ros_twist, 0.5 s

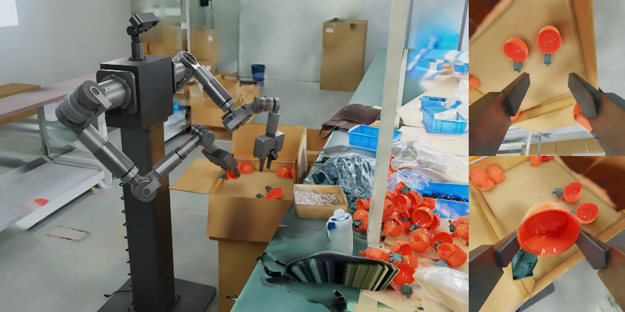R 362 136 310, 29 56 -78, 88 -47 -1, 61. L 496 185 334, -16 6 -99, -37 -93 0, 44. Camera 1031 -1676 1093, -32 88 -34, 94 34 0

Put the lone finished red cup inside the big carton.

right_twist: {linear: {x: 0.005, y: 0.073, z: -0.184}, angular: {x: -0.02, y: 0.00, z: 0.05}}
right_gripper: {position: 0.020}
left_twist: {linear: {x: 0.000, y: 0.000, z: 0.000}, angular: {x: 0.00, y: 0.00, z: 0.00}}
left_gripper: {position: 0.044}
